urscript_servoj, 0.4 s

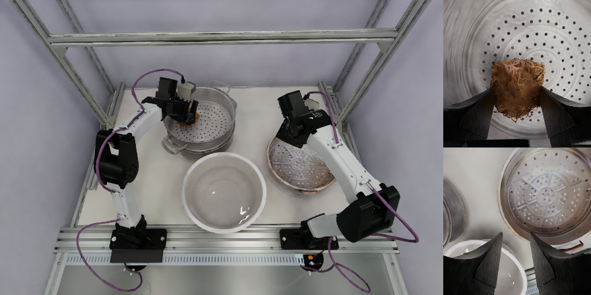R joints 20 79 77 -59 21 44, 303 -232 220, 54 -17 -83, -45 -88 -11, 40. L joints -15 112 89 -27 13 10, 475 151 128, 55 -37 -75, -50 -86 6, 65. Camera -165 -16 953, 51 2 -86, 1 -100 -2
servoj([0.3551, 1.3849, 1.3386, -1.0362, 0.3657, 0.7756]) # right
rq_move(134) # right
servoj([-0.2603, 1.9538, 1.5573, -0.4656, 0.2326, 0.1693]) # left
rq_move(59) # left

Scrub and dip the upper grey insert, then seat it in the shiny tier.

servoj([0.4815, 1.5580, 1.5396, -1.0603, 0.4217, 0.8552]) # right
rq_move(133) # right
rq_move(180) # left
